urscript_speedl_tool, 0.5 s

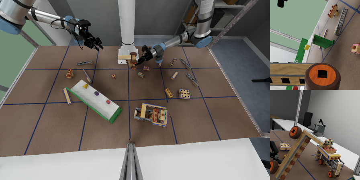R -255 464 569, 75 27 -60, -55 -24 -80, 41. L 32 606 548, -83 24 -51, 0 91 42, 31. Camera 809, 4 91 42, 100 -5 0

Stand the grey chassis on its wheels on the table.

speedl(in_tool([-0.009, -0.021, 0.052, 0.16, 0.00, 0.10]), a=5) # right
rq_move(120) # right
speedl(in_tool([0.000, 0.000, 0.000, 0.00, 0.00, -0.01]), a=5) # left
rq_move(254) # left
